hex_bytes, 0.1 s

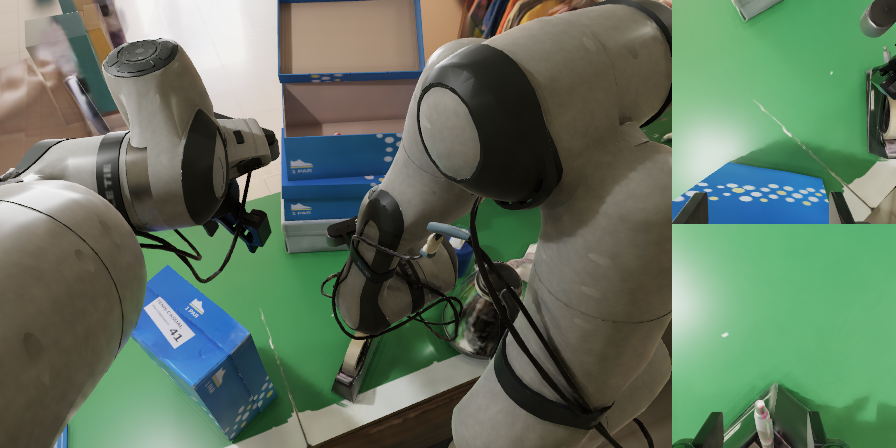R 58 883 524, -6 99 12, 93 1 36, 51. L -154 611 469, 7 98 16, 90 0 -43, 71. Camera 1003, 0 78 63, 100 0 0

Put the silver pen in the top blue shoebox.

8008008007F67F77FAE138007FC7FF800800800366
